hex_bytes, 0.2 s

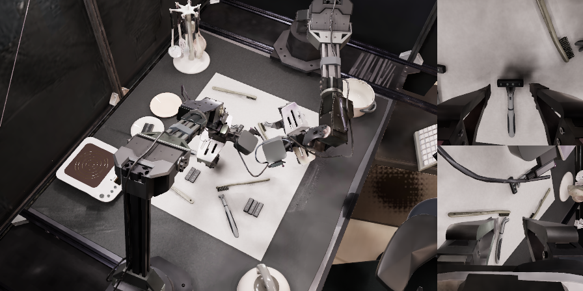R 149 859 625, -43 72 55, -39 -70 61, 28. L -9 957 615, 1 100 4, -38 4 -93, 53. Camera 989, 0 83 56, 100 0 0

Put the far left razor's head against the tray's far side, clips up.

8008008008008008008187FA8058557E08027F209F
